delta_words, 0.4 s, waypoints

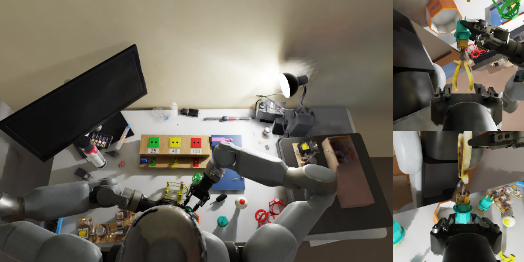R -13 1218 236, -52 60 -61, -85 -24 48, 34. L -15 1077 180, 92 33 -23, 35 -35 87, 55. Camera 1305, 2 90 44, 100 -2 0

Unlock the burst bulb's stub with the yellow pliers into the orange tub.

R left 2 up 2 near 2 tipleft 1 close 34 L left 3 down 2 away 1 cw 1 tipleft 1 close 42
